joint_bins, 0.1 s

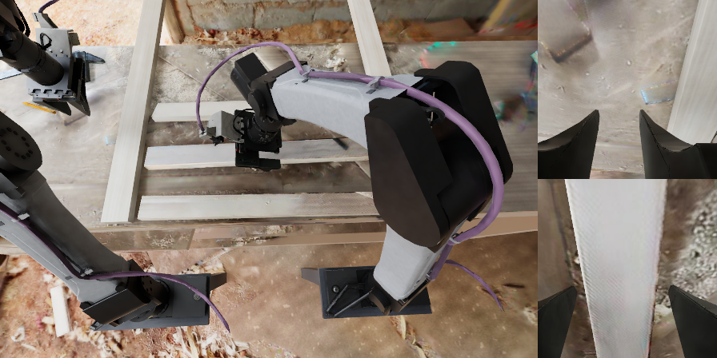R joints 33 117 80 -44 -15 -57, 319 -4 18, -1 30 -95, 100 2 0, 86. L joints 24 129 114 -62 0 24, 416 430 82, 20 9 -97, 0 -100 -9, 38. Camera 59 5 566, 33 -3 -94, -4 -100 2

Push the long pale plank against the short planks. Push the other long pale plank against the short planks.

128 125 131 124 128 128 254 128 128 128 128 128 128 113
